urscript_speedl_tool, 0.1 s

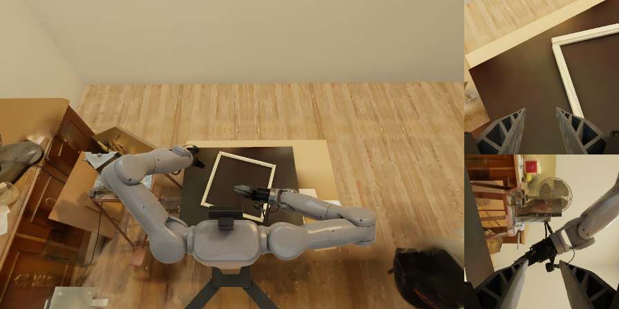R 10 1096 416, -97 -1 25, 1 -100 0, 32. L -197 1202 608, 20 90 38, 87 1 -49, 32. Camera 1392, -1 88 48, 100 1 0

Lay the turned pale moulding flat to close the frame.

speedl(in_tool([0.000, 0.000, 0.000, 0.00, 0.00, 0.00]), a=5) # right
rq_move(148) # right
speedl(in_tool([-0.065, -0.076, -0.092, -0.24, 0.08, 0.50]), a=5) # left
rq_move(147) # left
